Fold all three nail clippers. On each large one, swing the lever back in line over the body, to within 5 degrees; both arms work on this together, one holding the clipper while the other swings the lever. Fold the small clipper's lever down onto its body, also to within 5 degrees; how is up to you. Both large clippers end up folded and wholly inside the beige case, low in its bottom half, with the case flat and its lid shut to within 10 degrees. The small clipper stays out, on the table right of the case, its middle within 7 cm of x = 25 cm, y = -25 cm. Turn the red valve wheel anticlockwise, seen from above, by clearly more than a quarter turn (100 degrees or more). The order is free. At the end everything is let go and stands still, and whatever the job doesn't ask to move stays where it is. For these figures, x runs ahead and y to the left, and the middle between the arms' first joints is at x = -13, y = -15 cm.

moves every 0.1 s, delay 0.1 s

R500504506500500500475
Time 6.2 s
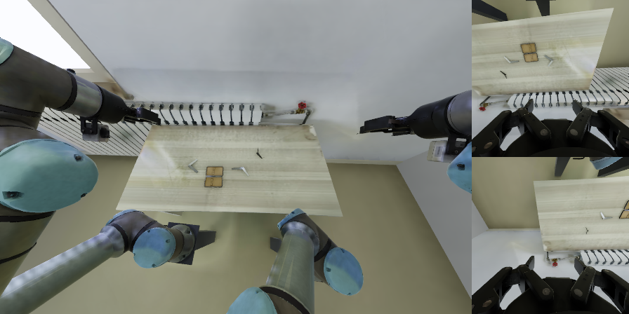C561 R604590315506587548401501511087 L423591332506588546401501512088

R500507512500500500475
R501517528499500500477
R501523538498499500493
R501533553
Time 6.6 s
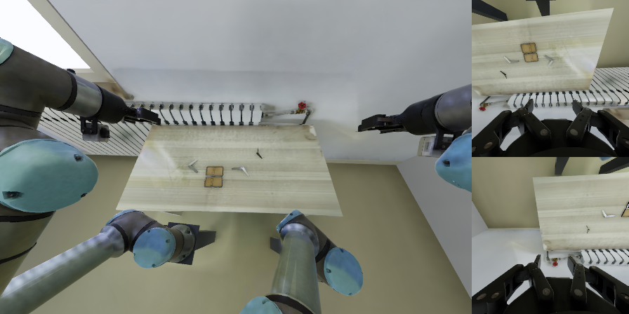C561 R605595324506588548401501511062 L423591332506588546401501512088

R501536558498499499500
R501539563498500499500
R501538562497499499500
R502537563
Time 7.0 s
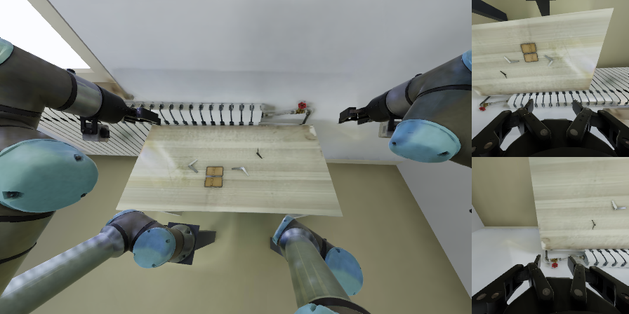C561 R605609345507589545401502510062 L423591332506588546401501512088

R502537563497499499500
R501537563
R501537563497499499500
R501537563
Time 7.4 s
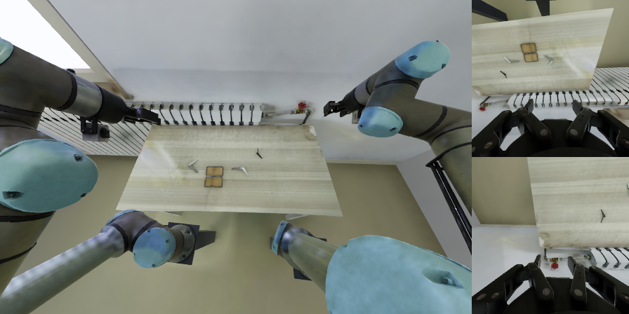C561 R605622368507590543400504509062 L423591332506588546401501512088

R502537563498499499500
R502537563498500499500
R502537563497499499500
R501537564
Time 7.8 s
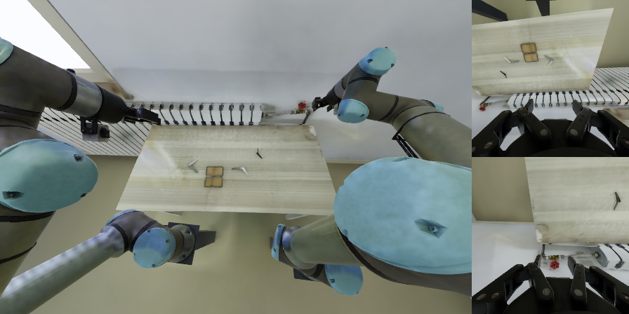C561 R606636391508591540400505508063 L423591332506588546401501512088

R501538563498499499500
R501538563498500499500
R501538563497499499500
R501534557
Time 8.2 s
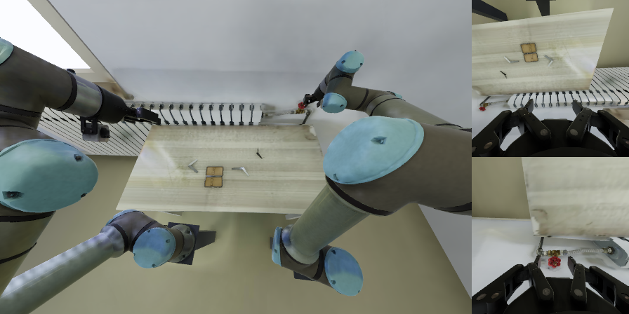C561 R606649414508592538400506507063 L423591332506588546401501512088

R501531550
R501522535499500500500
R500516525
R500507511
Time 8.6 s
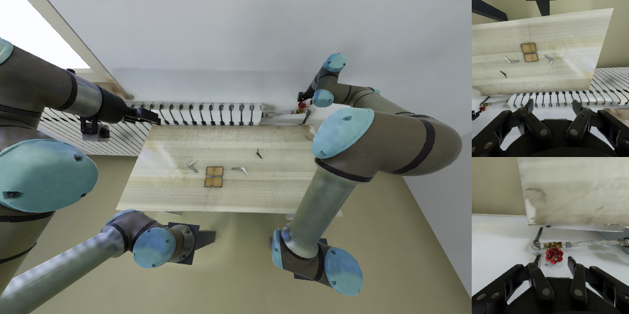C561 R606658428508593536400506506063 L423591332506588546401501512088

R500504505
hold
hold
R500505502
R499511503
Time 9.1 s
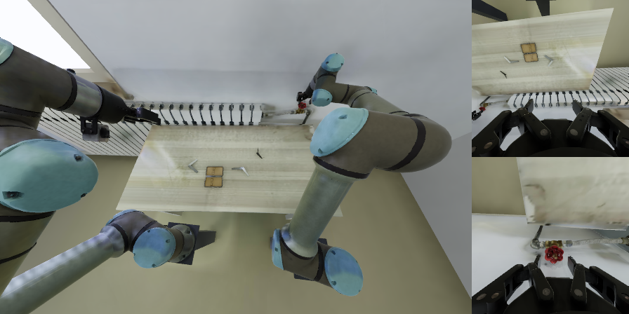C561 R606659429508593536400506506063 L423591332506588546401501512088

R500517506
R500519507
R501517505
R500510504
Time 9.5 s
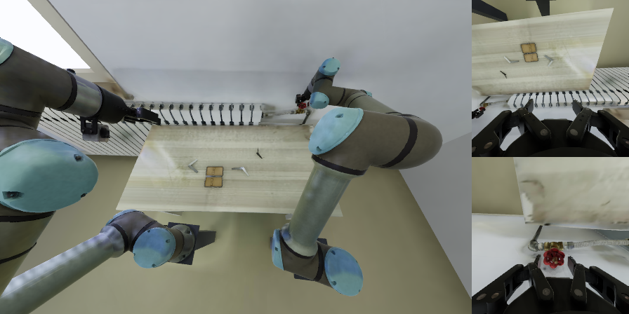C561 R606665431508593536400506506063 L423591332506588546401501512088

R500504502
R500503501
hold
hold
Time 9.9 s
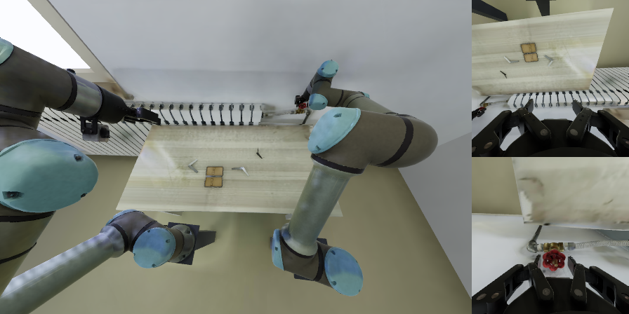C561 R607666432508593536400506506062 L423591332506588546401501512088

R500500501499500500490
R500500501499500500490
R500501500499491499491
R499501500499481499500
R499501500498469499500
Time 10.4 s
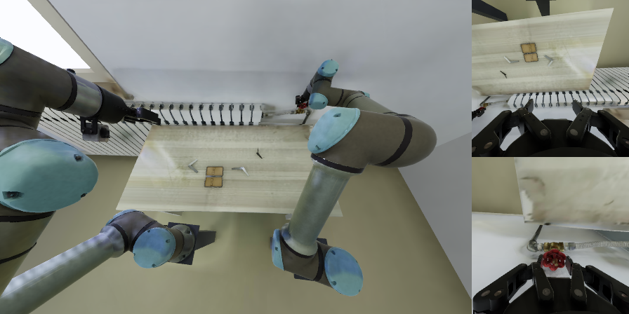C561 R607667432505593536400507496053 L423591332506588546401501512088

R498500500497464499500
R498500500498466499500
R498500500498472499500
R499500500499485500500
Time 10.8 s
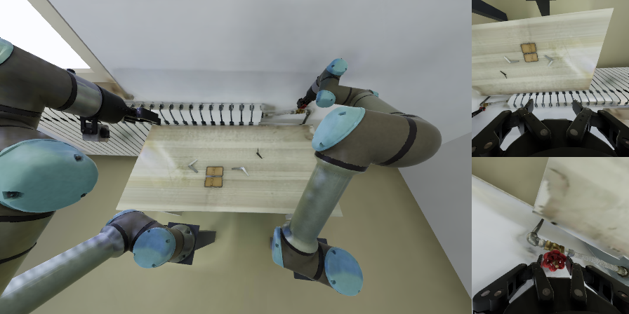C561 R606667432493594533410508457053 L423591332506588546401501512088

R499500500499493500500
R499500500500500501510
R499500500500500501510
R500500500501513501509
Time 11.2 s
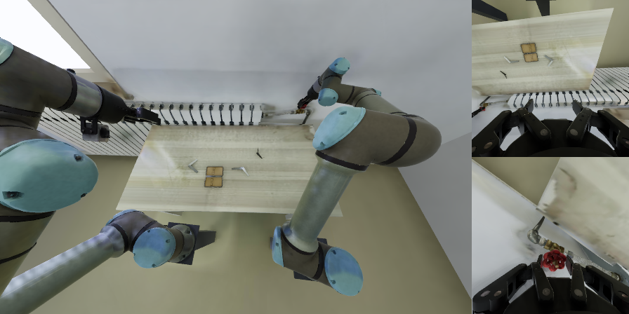C561 R606667432491594532413508452063 L423591332506588546401501512088

R501500500501526501500
R501499500503542501500
R501496500504549501500
R501496500504554501500
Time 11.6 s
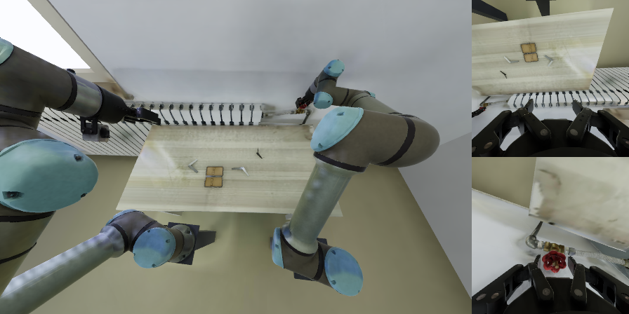C561 R607667432504593535400507493063 L423591332506588546401501512088

R501496500504554502500
R501496500503546502500
R501500499503538502500
R500499500501520501500
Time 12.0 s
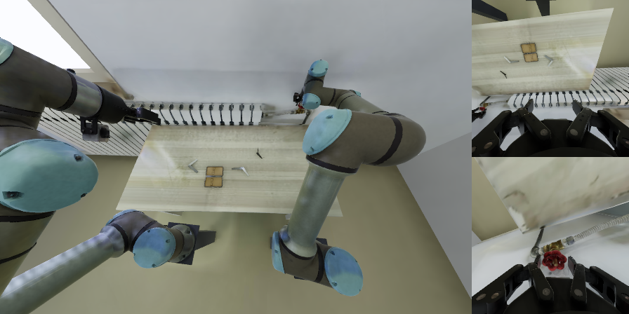C561 R607666431523592531414504551063 L423591332506588546401501512088

R499500500501508500500
R500500500500500500491
R500500500500501500491
R500500501499488499492
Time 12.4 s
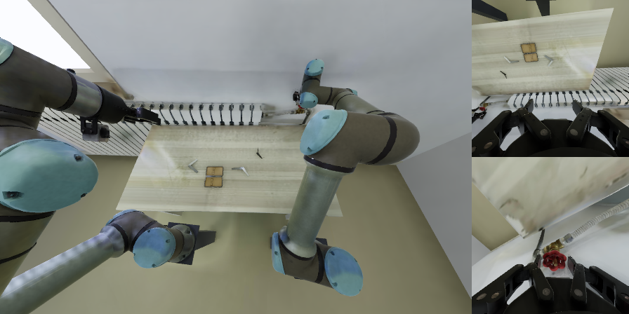C561 R607666432525592530418504557054 L423591332506588546401501512088

R499500501498475499500
R499501501497458499500
R498499500497451499500
R498500500497446498500
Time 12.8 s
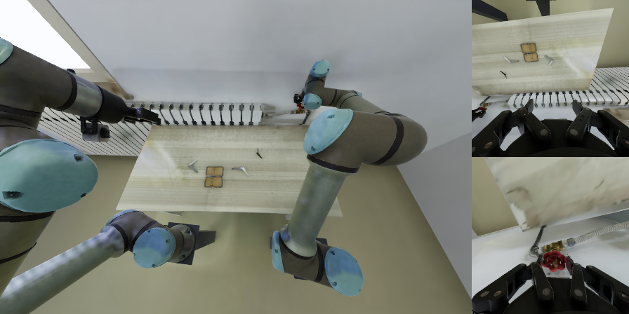C561 R607667432512593534402506518054 L423591332506588546401501512088

R498500500497446498500
R498500499497454499500
R499500500497462499500
R499500500498479500500
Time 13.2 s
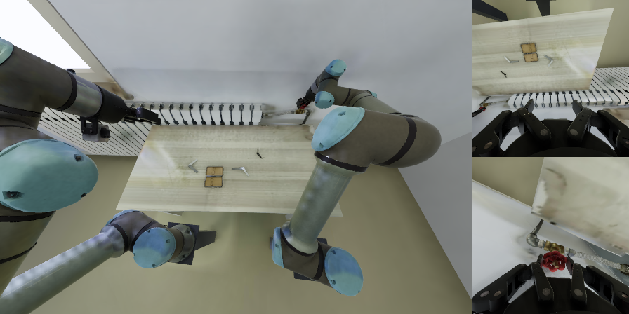C561 R606667432493594533409508459055 L423591332506588546401501512088

R499500500499491500500
R500500500500500501508
R500500500500500500508
R500500500501513501508
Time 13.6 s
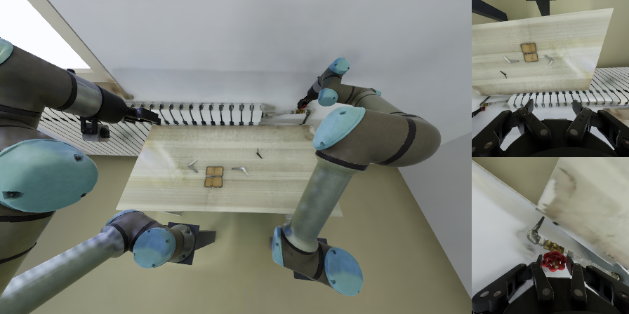C561 R606667432491594531413507452063 L423591332506588546401501512088

R501500500502526501500
R500498500503543501500
R501495500504549501500
R501496500504554502500
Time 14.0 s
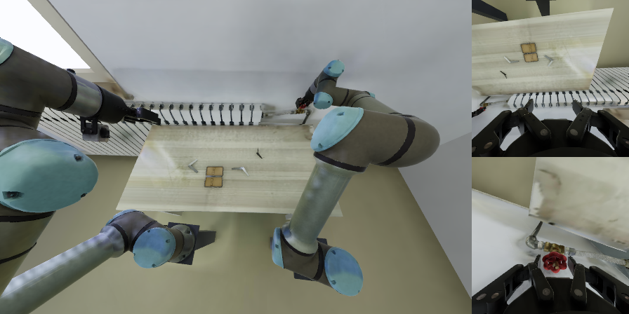C561 R607667432505594535400507494063 L423591332506588546401501512088

R501496500504553502500
R500497500503546501500
R500499500503538501500
R500500500502521501500
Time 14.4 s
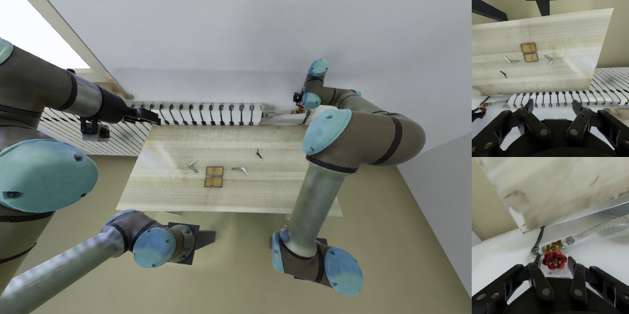C561 R607666431523592531414505551063 L423591332506588546401501512088

R500500500501508500500
R500500500500500500492
R500500500500501500492
R499501500499489500493
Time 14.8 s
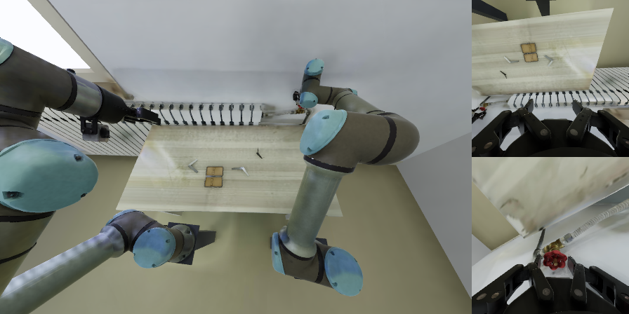C561 R607666432525592530418504558055 L423591332506588546401501512088

R499501501498476499500
R499501501497460499500
R499498501498455499500
R499499500498458499500
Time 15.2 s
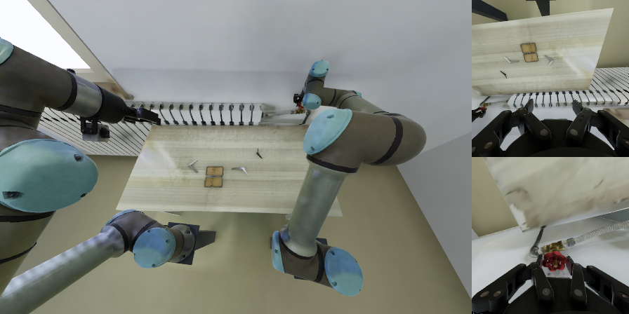C561 R607667432513593534402506520055 L423591332506588546401501512088

R499499500498465499500
R500499500499481499500
R500498500499491500500
R500499500500500500507
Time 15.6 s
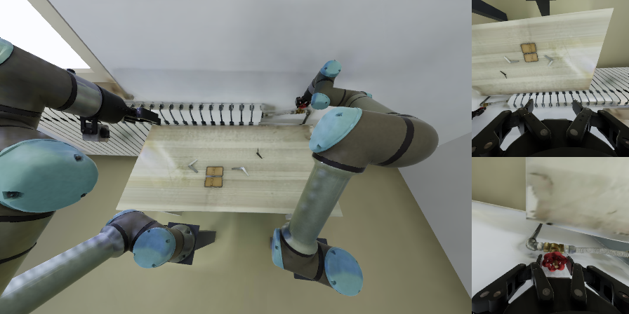C561 R606667432503594535401507490056 L423591332506588546401501512088

R500499500500500500507
R500500500500500500507
R500500500
hold
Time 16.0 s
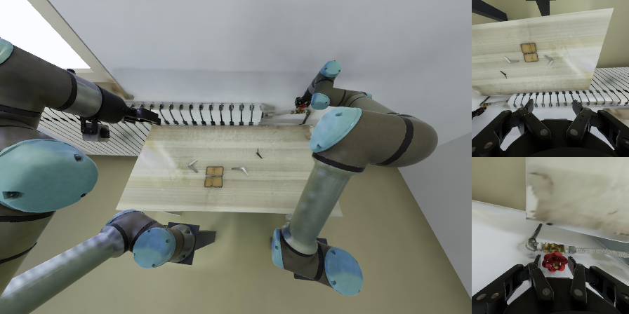C561 R606668432503594534401507489063 L423591332506588546401501512088

hold
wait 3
R500500501501500500500
R500494498
R500489496
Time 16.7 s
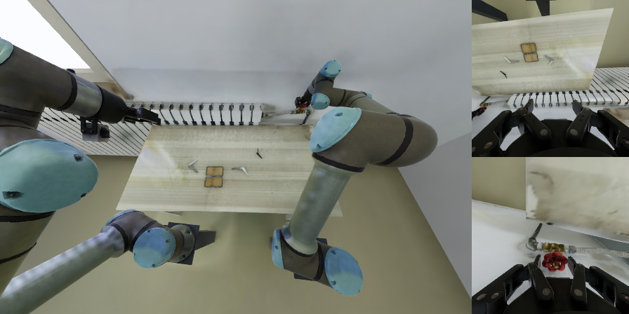C561 R606668432503594535401507489063 L423591332506588546401501512088

R500480492
R500475491
R500476491
R500480493
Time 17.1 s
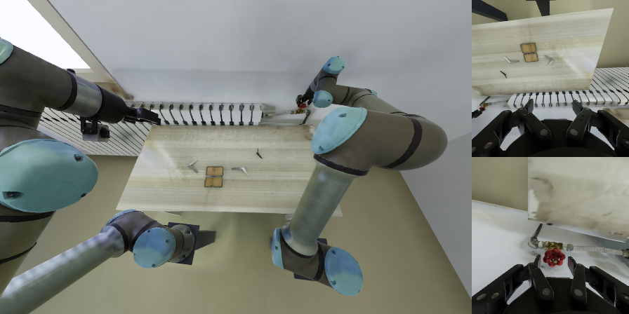C561 R606660429503593535401507489063 L423591332506588546401501512088

R500489496
R500494497
R500498499
R500498499
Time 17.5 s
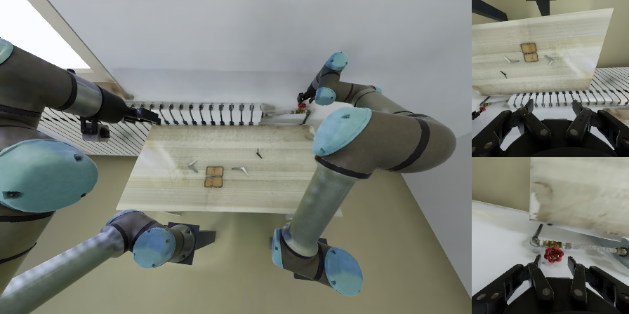C561 R606658429503594535401507489063 L423591332506588546401501512088

R500498499
R500498499
R500498499
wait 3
R496502495500503501524
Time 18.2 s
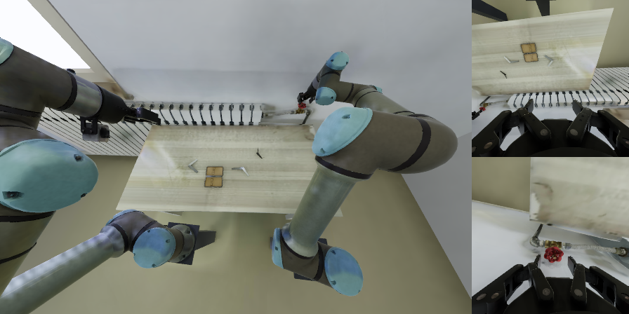C561 R606658428503594535401507489063 L423591332506588546401501512088

R491503490499505502524
R480506477498511504523
R471509468496516506510
R461513455495522508500
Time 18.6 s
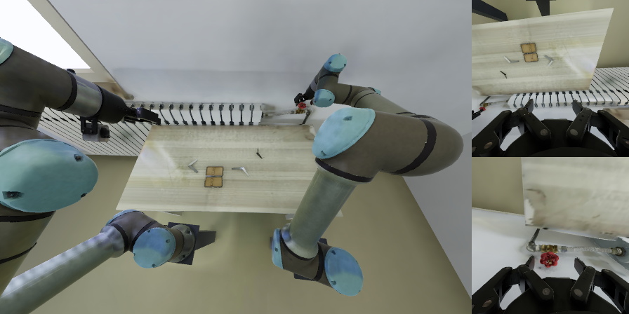C561 R600660421503595532400502501087 L423591332506588546401501512088

R456514450494525508500
R452516446494527508500
R452516448494527507500
R452519450494527507500
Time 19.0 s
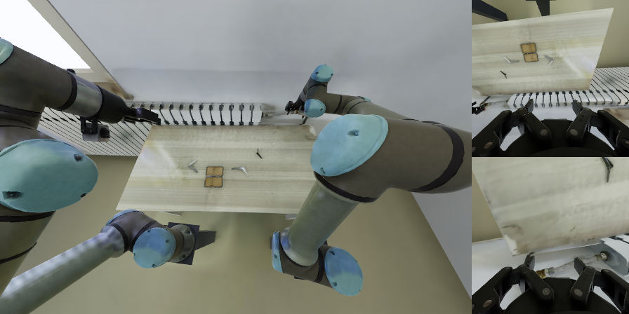C561 R584666402502597524406494534087 L423591332506588546401501512088

R451521452494527506500
R449525455494527506500
R448526457493527505500
R447528458493527505500
